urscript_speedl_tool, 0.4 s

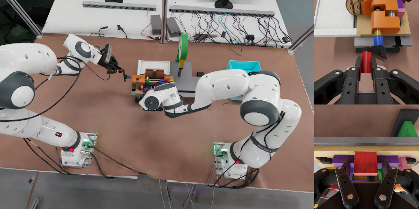R -14 943 519, 2 79 62, -100 0 3, 64. L -248 883 648, 65 76 -2, -4 1 -100, 17. Camera 1113, 1 91 41, 100 -1 0

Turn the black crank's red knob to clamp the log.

speedl(in_tool([0.000, 0.000, 0.000, 0.00, 0.00, 0.00]), a=5) # right
rq_move(69) # right
speedl(in_tool([-0.014, 0.069, 0.020, 0.00, 0.00, 0.00]), a=5) # left
rq_move(255) # left
